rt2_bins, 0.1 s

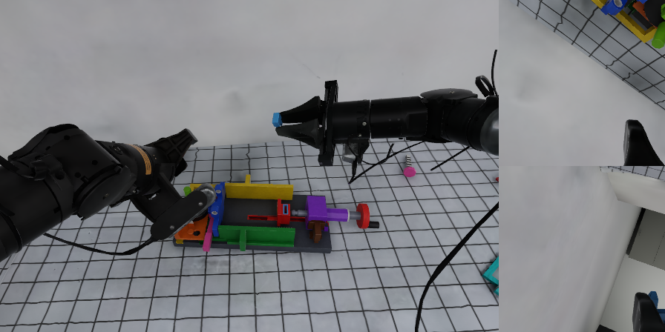R 421 -12 255, 28 93 -26, -93 19 -32, 18. L 354 175 230, 69 -6 -72, -39 80 -45, 29. Camera 24 39 577, 69 2 -72, -1 -100 -4

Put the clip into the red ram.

0 128 128 128 128 128 128 255 129 118 134 134 120 116 183
